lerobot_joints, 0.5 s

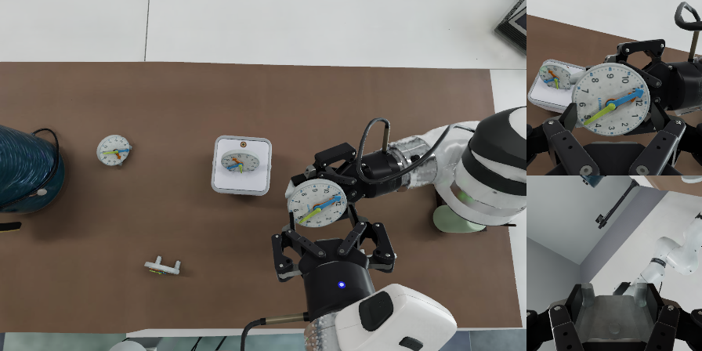R joints 8 10 -1 -114 85 82 15, 487 -59 344, -30 95 1, -74 -22 -64, 69. L joints -21 0 -39 -103 41 125 -86, 464 -88 374, 67 -4 -74, 12 -98 16, 85. Camera 467 7 765, 14 -1 -99, 0 -100 1
{"right_j1.pos": 8.1, "right_j2.pos": 10.5, "right_j3.pos": -1.1, "right_j4.pos": -113.7, "right_j5.pos": 85.0, "right_j6.pos": 81.9, "right_j7.pos": 14.8, "right_grip.pos": 78, "left_j1.pos": -21.5, "left_j2.pos": 0.1, "left_j3.pos": -38.7, "left_j4.pos": -102.7, "left_j5.pos": 41.4, "left_j6.pos": 124.8, "left_j7.pos": -85.9, "left_grip.pos": 97}

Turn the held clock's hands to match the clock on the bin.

{"right_j1.pos": 8.1, "right_j2.pos": 10.5, "right_j3.pos": -1.1, "right_j4.pos": -113.7, "right_j5.pos": 85.0, "right_j6.pos": 81.9, "right_j7.pos": 14.8, "right_grip.pos": 54, "left_j1.pos": -20.9, "left_j2.pos": -1.0, "left_j3.pos": -38.6, "left_j4.pos": -103.8, "left_j5.pos": 41.3, "left_j6.pos": 125.6, "left_j7.pos": -86.1, "left_grip.pos": 97}
